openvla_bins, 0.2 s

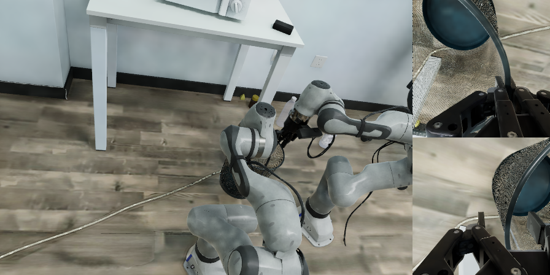R 322 37 1406, -33 70 63, -85 7 -52, 55. L 114 50 1312, -23 41 88, -95 12 -30, 7. Camera 1301, 22 -68 -70

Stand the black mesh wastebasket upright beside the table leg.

128 130 129 128 128 128 159 128 128 128 128 128 128 0
